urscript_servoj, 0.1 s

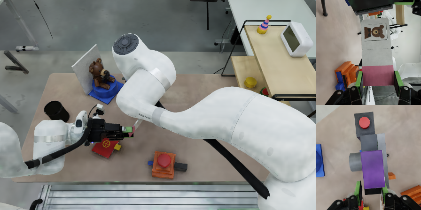R joints 75 13 -29 -96 -9 112 79, 467 39 216, 23 -12 -97, -48 -87 -1, 39. L joints -12 -12 4 -162 -99 98 69, 326 96 154, 4 -100 -4, -10 -4 99, 58. Camera -2 3 879, 53 -2 -85, 0 -100 2
servoj([1.3107, 0.2277, -0.5094, -1.6758, -0.1487, 1.9506, 1.3861]) # right
rq_move(140) # right
servoj([-0.2047, -0.2176, 0.0663, -2.8338, -1.7262, 1.7073, 1.2081]) # left
rq_move(86) # left

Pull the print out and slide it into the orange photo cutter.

rq_move(27) # right
servoj([-0.1941, -0.1923, 0.0697, -2.7961, -1.6207, 1.7209, 1.3084]) # left
rq_move(203) # left
